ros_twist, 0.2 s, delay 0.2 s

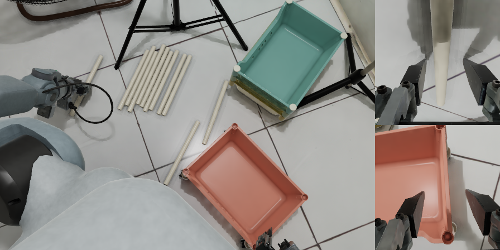R 218 -198 220, 56 6 -83, -8 -99 -12, 50. L 176 593 13, 40 15 -90, -34 94 0, 43. Camera 109 28 1209, 17 16 -97, 68 -73 0

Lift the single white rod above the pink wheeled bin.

right_twist: {linear: {x: 0.000, y: 0.000, z: 0.000}, angular: {x: 0.00, y: 0.00, z: 0.00}}
right_gripper: {position: 0.050}
left_twist: {linear: {x: 0.002, y: 0.001, z: -0.003}, angular: {x: 0.02, y: -0.02, z: -0.01}}
left_gripper: {position: 0.042}
